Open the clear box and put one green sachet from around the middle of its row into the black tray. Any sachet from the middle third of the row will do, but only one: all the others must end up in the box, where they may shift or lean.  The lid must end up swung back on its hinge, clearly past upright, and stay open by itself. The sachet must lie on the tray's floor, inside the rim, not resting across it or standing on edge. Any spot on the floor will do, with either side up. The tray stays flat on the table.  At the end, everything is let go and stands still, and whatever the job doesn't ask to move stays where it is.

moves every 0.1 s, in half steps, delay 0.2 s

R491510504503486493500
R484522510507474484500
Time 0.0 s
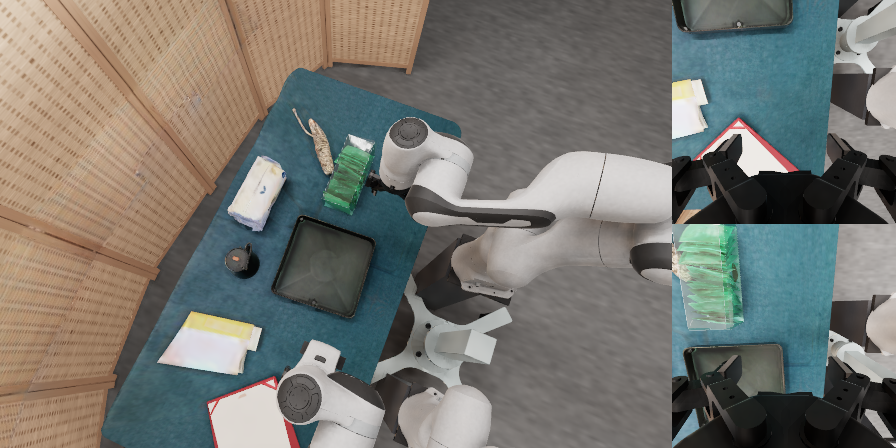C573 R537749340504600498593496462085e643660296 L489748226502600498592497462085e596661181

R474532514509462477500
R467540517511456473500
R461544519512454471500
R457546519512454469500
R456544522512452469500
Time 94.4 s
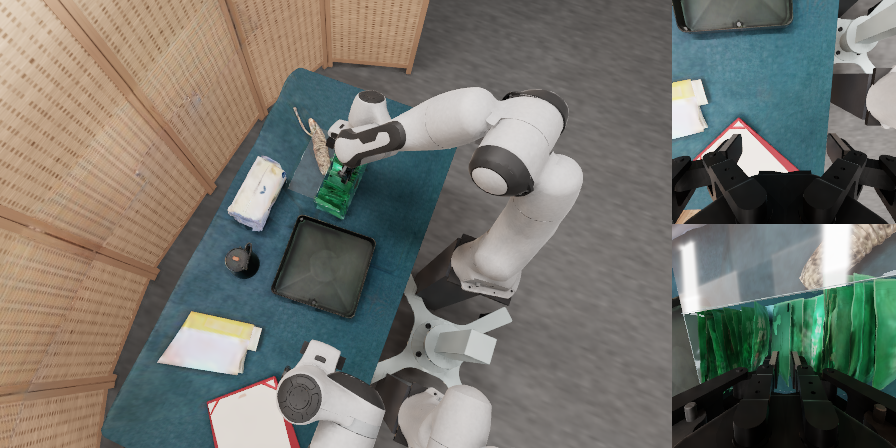C573 R508800376482594472550533580013e583662335 L489748226503600498592497462085e596661181

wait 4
R500502502
R500504502
R500504502
R500506502
R500506500
R498506500
R498506498
R495506497
R495506497
R495504497
R496504499
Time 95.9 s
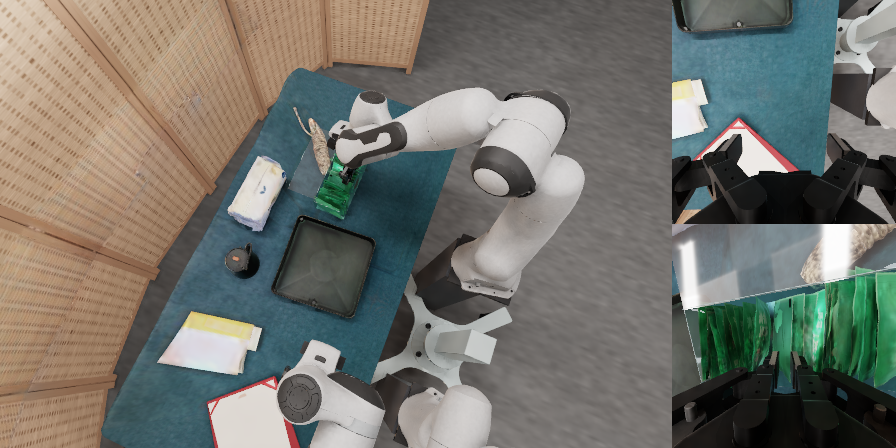C573 R509800375482594472550533580013e584662334 L489748226503600498592497462085e596661181

R496504499
R496504499
R496504499
R496504499
R496504501
R498504500
R498504502
R498504502
R498504502
R498504502
R498504502
R498504502
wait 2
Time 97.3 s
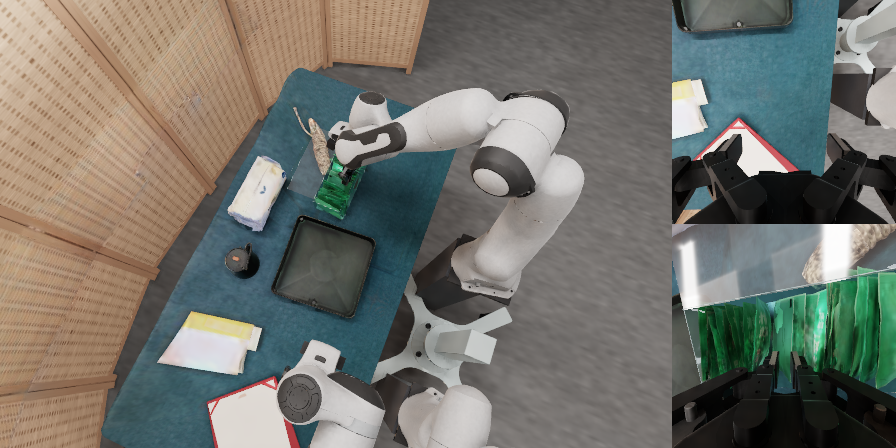C573 R508800375482594472550533580013e584662334 L489748226503600498592497462085e596661181

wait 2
R498494500
R500488502
R502486502
R504482501
R510482498
R514480497
R520482496
R523482495
R530482496
R533482499
R537482502
R538482506
R534480505
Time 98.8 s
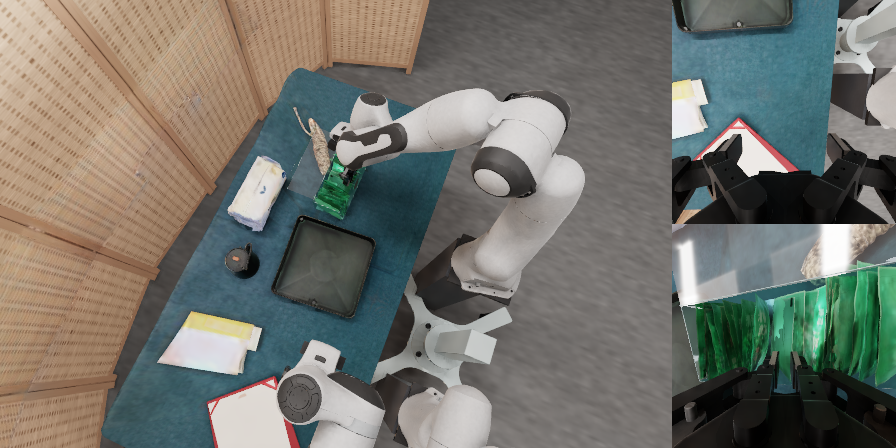C573 R510801375483594472550533580013e584662334 L489748226503600498592497462085e596661181

R528480506
R521480504
R519480504
R519480504
R517480504
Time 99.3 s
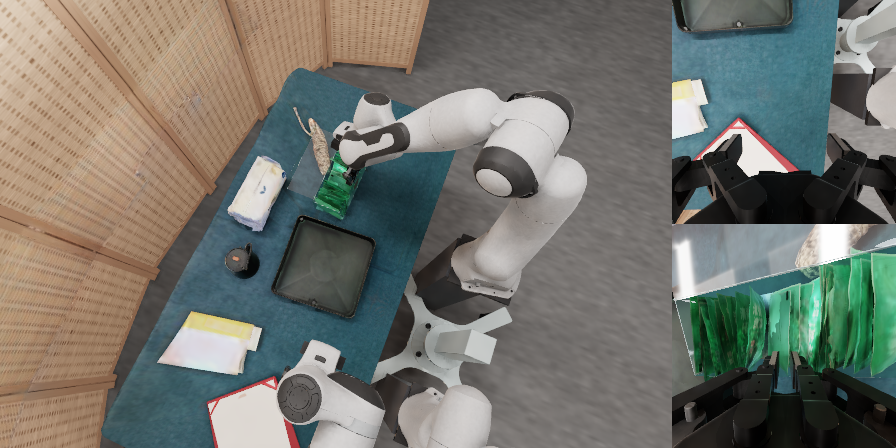C573 R512801375483594472551533579013e585661333 L489748226503600498592497462085e596661181

R517482502
R512486499
R507492496
R503496495
hold
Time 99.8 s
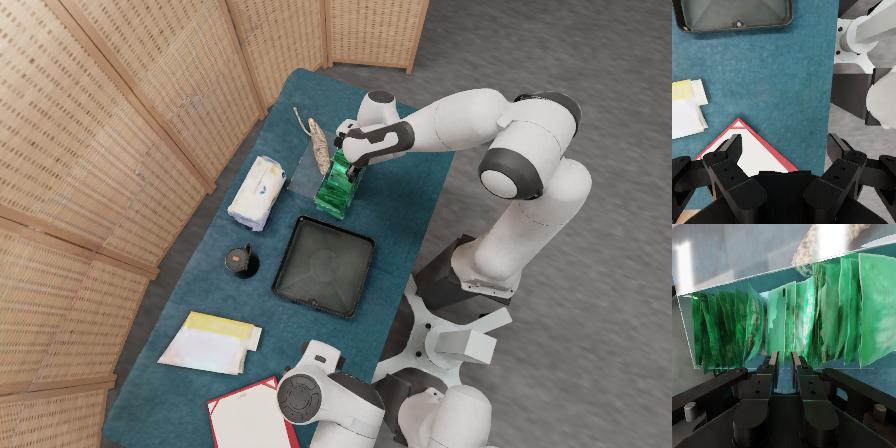C573 R514798376482595473550532580013e587660332 L489748226503600498592497462085e596661181

hold
R498504500
R498504500
R498504500
R496504501
R496504501
R496504501
R497504503
R497504503
R497502503
R497502503
R497500503
R497500503
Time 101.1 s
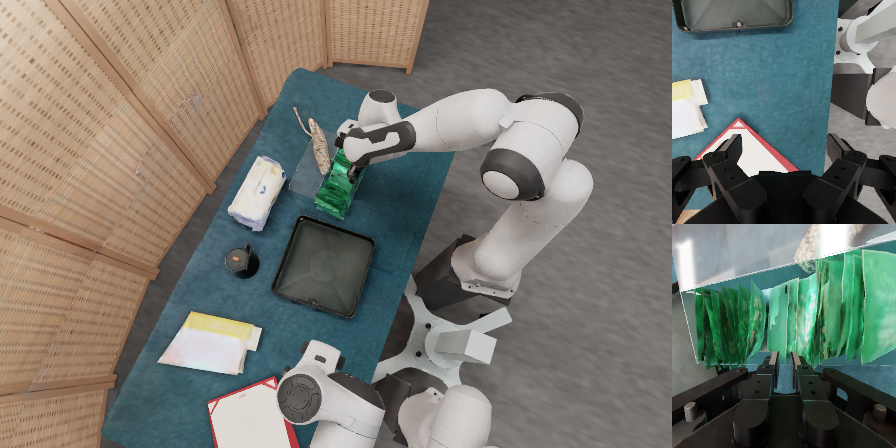C573 R514798375482594472550533580013e587660332 L489748226502600498592497462085e596661181

R497498503
hold
hold
hold
hold
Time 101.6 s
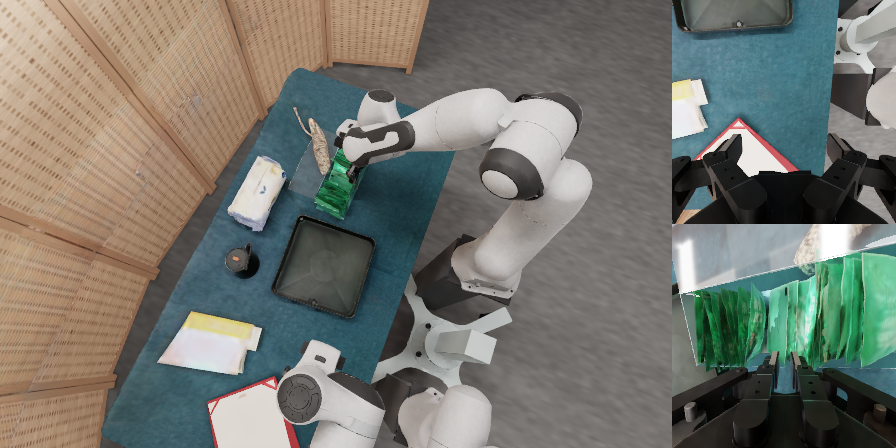C573 R514798375482594472550533580013e587660332 L489748226502600498592497462085e596661181

hold
R497498495
R492494491
R488494484
R487494478
R491494477
R495494478
R503496485
R512496491
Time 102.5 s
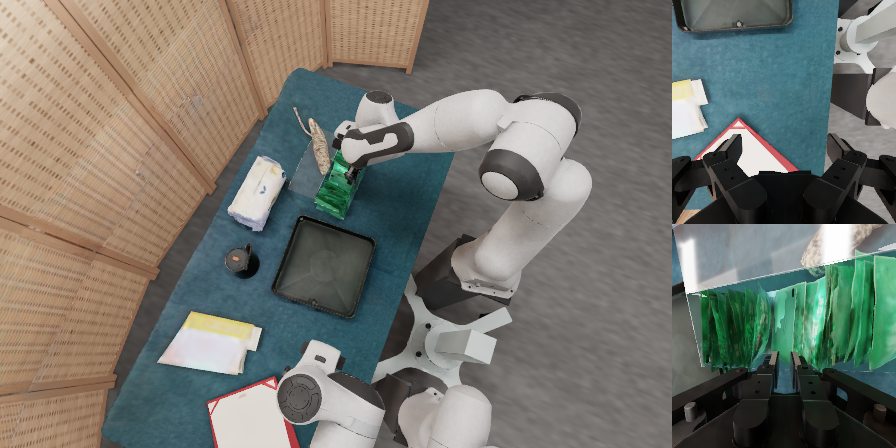C573 R512798374482594471549533581013e587660332 L489748226502600498592497462085e596661181

R520496496
R524496499
R524494499
R527494500
R527492500
R524492497
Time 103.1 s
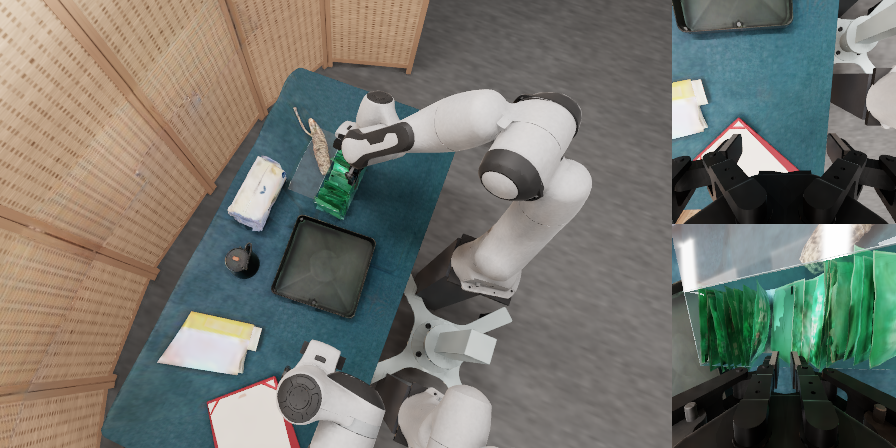C573 R513798374483594471549534580013e587660332 L489748226502600498592497462085e596661181

R528490498
R530490498
R528490498
R525490495
R521490493
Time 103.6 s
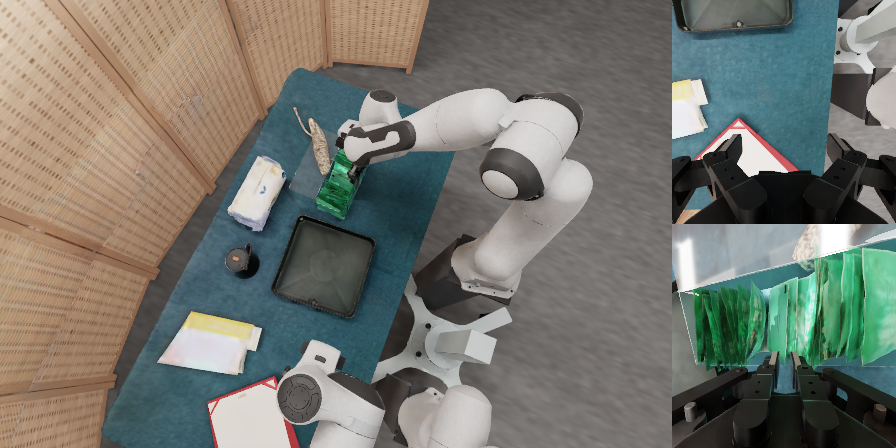C573 R515799375482594471550534580013e587660332 L489748226502600498592497462085e596661181

R519490492
R517492492
R517492492
R515492493
R511492494
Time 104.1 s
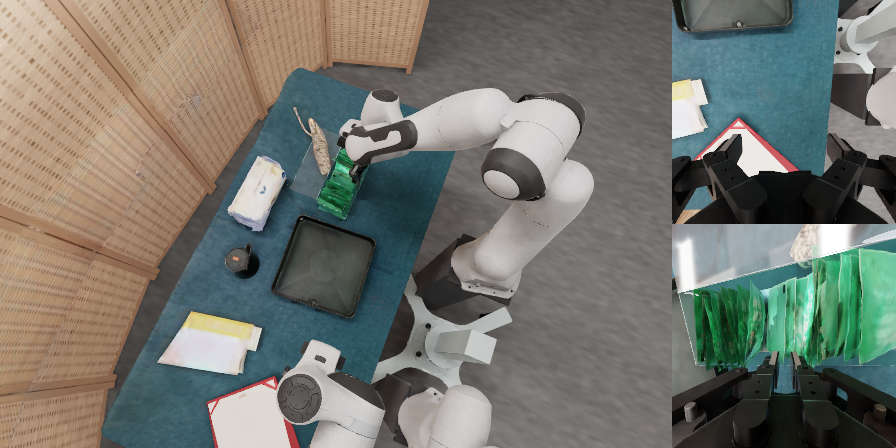C573 R517798375482594471550534580013e588659331 L489748226502600498592497462085e596661181

R505494497
hold
hold
R496504501
R496504501
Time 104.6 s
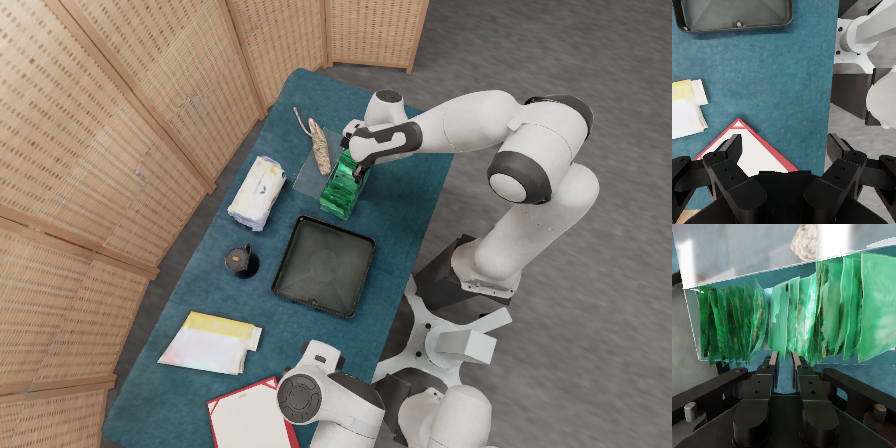C573 R519797374482594472550533580013e590658330 L489748226502600498592497462085e596661181

R496504501
R496504501
R496504501
R496504501
R496504501
R497504503
R497504503
R497504503
R497502503
R497502505
R497500505
R497500505
R497500503
hold
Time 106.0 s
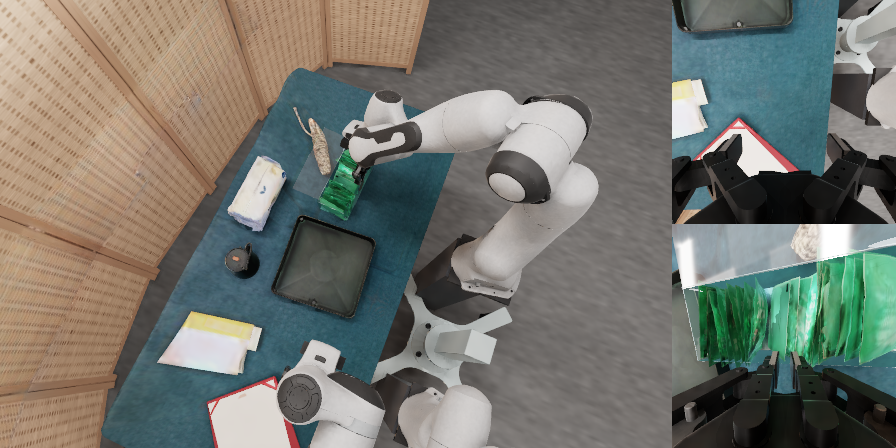C573 R518797374482594472550533580013e590659330 L489748226502600498592497462085e596661181

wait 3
R497492503500504500500
R493486506
R477480509500510500500
R467478507500512500500
R470480504500512498500
